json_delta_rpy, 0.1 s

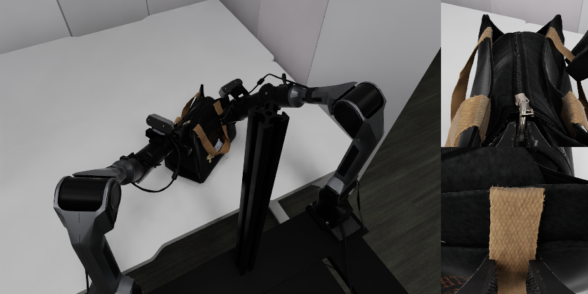R 378 -151 154, 57 39 -72, 40 -90 -18, 18. L 361 -3 183, 55 -78 -30, -82 -57 -3, 3. Camera -274 186 937, 55 -28 -79, -45 -89 0

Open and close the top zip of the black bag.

{"right": {"grip": 0.00}, "left": {"position": {"x": 0.4, "y": -1.9, "z": -1.4}, "rotation": {"roll": 0.7, "pitch": 0.6, "yaw": 0.6}, "grip": 0.00}}
